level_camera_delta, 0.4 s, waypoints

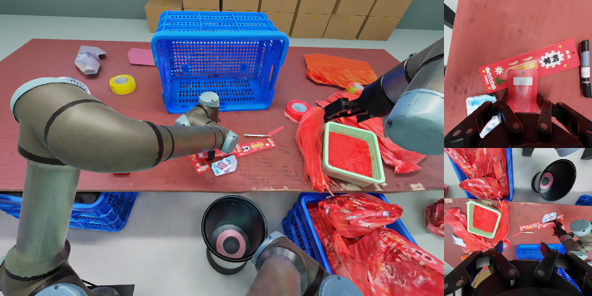R 331 342 408, -3 87 49, -100 0 -7, 88. L -31 759 619, -1 100 -1, -25 0 97, 69. Camera 769, 3 76 65, 100 -4 0

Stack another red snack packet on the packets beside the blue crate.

L499489500500500500477
